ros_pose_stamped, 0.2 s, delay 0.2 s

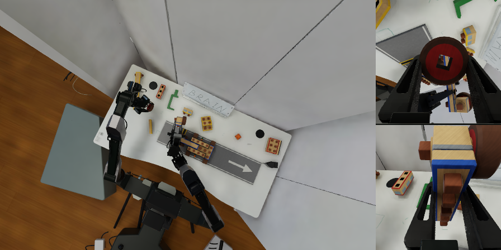R 437 107 170, 96 27 -4, 26 -95 -17, 31. L 457 303 168, 14 -45 -88, 94 -23 27, 51. Camera 330 -4 1430, 10 4 -99, 41 -91 0
right_pose: {position: {x: 0.4372, y: 0.1066, z: 0.1698}, orientation: {x: -0.722, y: -0.037, z: -0.674, w: 0.152}}
right_gripper: {position: 0.0313}
left_pose: {position: {x: 0.4567, y: 0.3035, z: 0.1679}, orientation: {x: 0.779, y: 0.578, z: -0.081, w: 0.230}}
left_gripper: {position: 0.0514}

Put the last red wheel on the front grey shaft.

right_gripper: {position: 0.0000}
left_pose: {position: {x: 0.4449, y: 0.2507, z: 0.1915}, orientation: {x: 0.693, y: 0.645, z: -0.161, w: 0.279}}
left_gripper: {position: 0.0100}
